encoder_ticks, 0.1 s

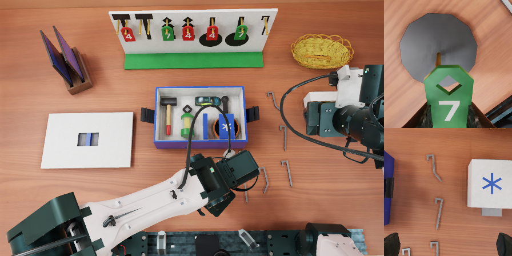R joints -3 65 61 -56 -2 -4, 279 -259 216, 50 2 -87, 3 -100 0, 81. L joints -64 94 58 -50 2 -19, 122 -12 72, 0 -9 -100, -70 -71 7, 29. Camera 56 26 795, 32 1 -95, -1 -100 -1
2013,2791,2748,1407,2021,1998,81,1316,3116,2703,1482,2075,1828,29

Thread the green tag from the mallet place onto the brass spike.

2013,2791,2748,1407,2021,1998,80,1316,3115,2702,1483,2074,1825,0
